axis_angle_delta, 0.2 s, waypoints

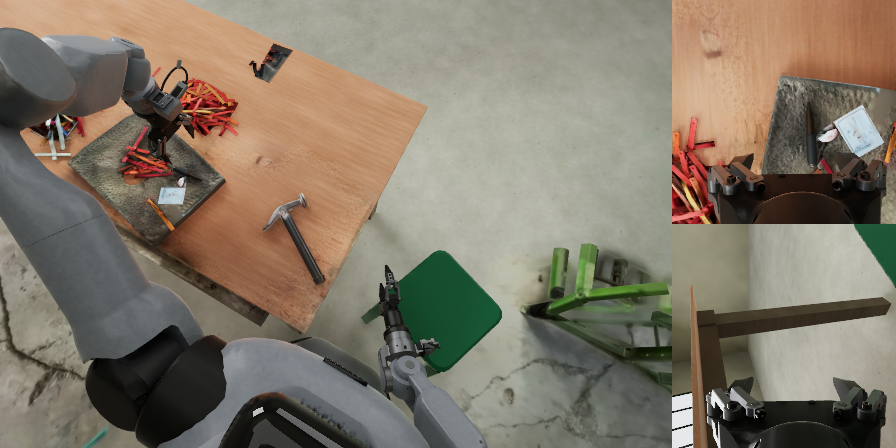R 399 14 616, 76 54 -36, -36 -11 -93, 89. L 383 616 842, 1 0 -100, -100 3 -1, 89. Camera 103 7 1697, 32 18 -93, 48 -88 0

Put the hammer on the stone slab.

right position: -7.4 -6.3 -9.6; rotation: -0.14 0.47 -0.87 14.3; gripper: 9.0
left position: 0.0 0.0 0.0; gripper: 8.9
